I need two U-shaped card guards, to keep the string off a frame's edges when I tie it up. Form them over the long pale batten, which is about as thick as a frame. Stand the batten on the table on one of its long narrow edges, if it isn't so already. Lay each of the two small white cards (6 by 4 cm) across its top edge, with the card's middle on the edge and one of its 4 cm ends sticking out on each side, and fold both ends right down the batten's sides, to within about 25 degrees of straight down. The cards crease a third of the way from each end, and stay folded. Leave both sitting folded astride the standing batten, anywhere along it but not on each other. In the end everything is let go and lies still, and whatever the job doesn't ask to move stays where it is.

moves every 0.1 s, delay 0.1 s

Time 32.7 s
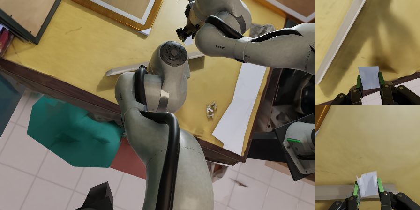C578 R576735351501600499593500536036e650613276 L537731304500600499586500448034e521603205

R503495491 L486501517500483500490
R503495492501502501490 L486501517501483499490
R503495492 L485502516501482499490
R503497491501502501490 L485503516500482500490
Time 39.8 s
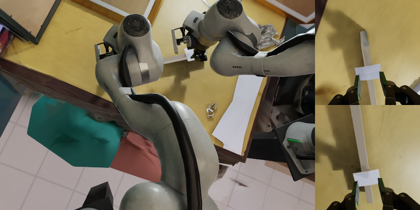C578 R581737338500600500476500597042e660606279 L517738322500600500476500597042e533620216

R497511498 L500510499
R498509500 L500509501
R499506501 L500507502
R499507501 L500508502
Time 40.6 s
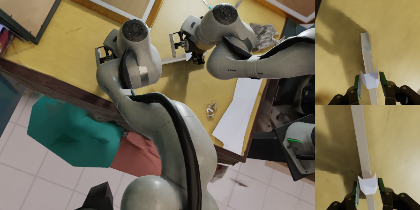C578 R581744337501600500476500597042e657609280 L517745321500600500476500597042e533623218

R499505500 L500505501
R499506501 L500506501
R499505501 L500505502
R498503500 L500502502
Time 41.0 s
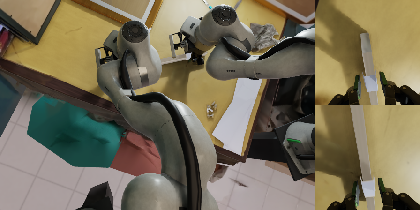C578 R581745337501600500476500597042e656609281 L517746321500600500476500597042e534623219

R498502500
R498501500499500500485 L500501501500500500485
R499500501499500500485 L500501500500500500485
R499500500500500500487 L500501500500500500488
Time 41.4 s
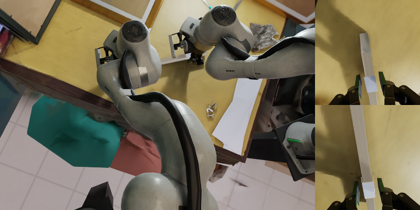C578 R580746337500600500476500597035e656610281 L517747322500600500476500597035e534624219

hold
hold
hold
hold
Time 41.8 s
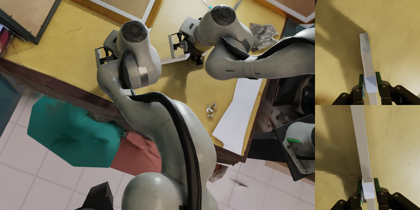C578 R580746337500600500476500597026e656610281 L517747322500600500476500597027e534624219

hold
hold
hold
hold
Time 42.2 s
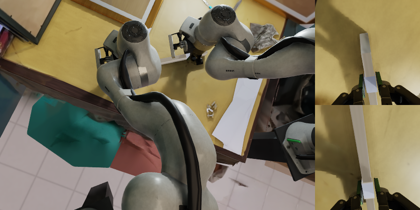C578 R580746337500600500476500597026e656610281 L517747322500600500476500597027e534624219

hold
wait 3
R500500500500500500519 L500500500500500500519
R500500500500500500519 L500500500500500500519
R500500500500500500517 L500500500500500500516
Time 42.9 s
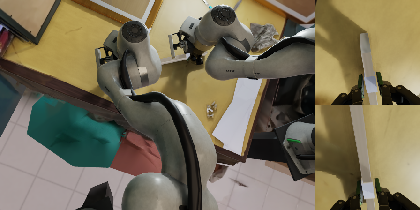C578 R580746337500600500476500597037e656610281 L517747322500600500476500597039e534624219

R500500500500500500508 L500500500500500500507
hold
hold
hold
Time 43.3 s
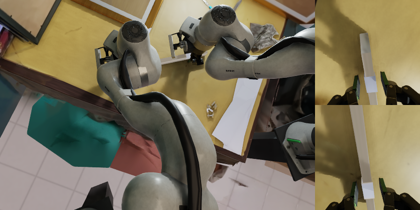C578 R580746337500600500476500597046e656610281 L517747322500600500476500597046e534624219

hold
hold
hold
hold
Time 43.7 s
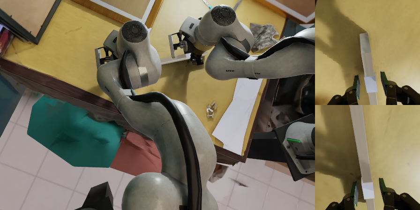C578 R580746337500600500476500597046e656609281 L517747322500600500476500597046e534624219

R501490500 L500490500
R501480499 L501480499
R503465495499500500540 L502465494500500500540
R504459491499500500540 L502458489499500501540
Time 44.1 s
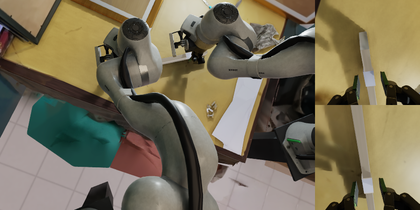C578 R580740337500600500476500597046e659607279 L517741322500600500476500597047e533621216

R505460483500500500540 L503459481499500501539
R507464477500500499531 L505463477500500500530
R509472470500500499522 L506472468500499500521e484467468
R511475467500500500514 L507475464500499501513e481467465
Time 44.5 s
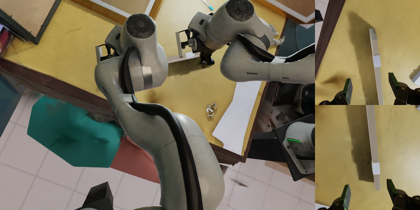C578 R582722328500600500476500597082e669598273 L520724313500600500476500597084e530609205

R509486475500500500505 L505485473
R505494486 L502493485
R502500495 L500500492
R501499494 L501498493
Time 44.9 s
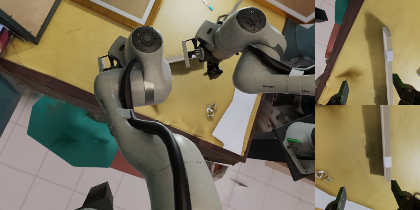C578 R585718320500600500476500597087e675594268 L521719305500600500476500597087e525602197

R502497493 L502497493
R503496493 L501497493
R503497493 L500498493
R502498495 L501498494
